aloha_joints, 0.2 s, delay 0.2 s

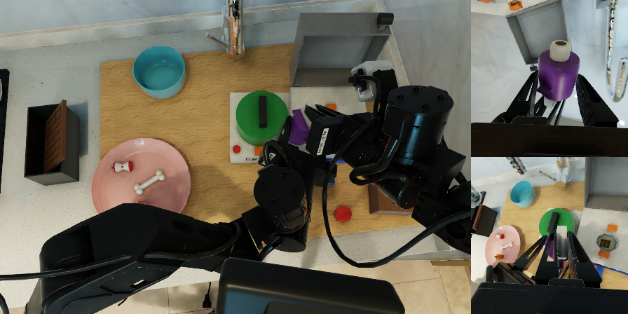R joints 42 96 -78 -5 -11 12, 437 -46 233, 67 50 -55, 37 -87 -33, 12. L joints -60 121 -73 -65 53 -150, 427 -37 205, 96 -11 -25, 17 96 23, 45. Camera 208 44 702, 30 4 -95, 13 -99 0
[-1.052, 2.114, -1.275, -1.132, 0.924, -2.612, 0.48, 0.732, 1.672, -1.365, -0.095, -0.184, 0.203, 0.13]

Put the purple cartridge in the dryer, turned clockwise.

[-1.052, 2.114, -1.277, -1.131, 0.922, -2.612, 1.00, 0.733, 1.674, -1.359, -0.094, -0.183, 0.204, 0.00]
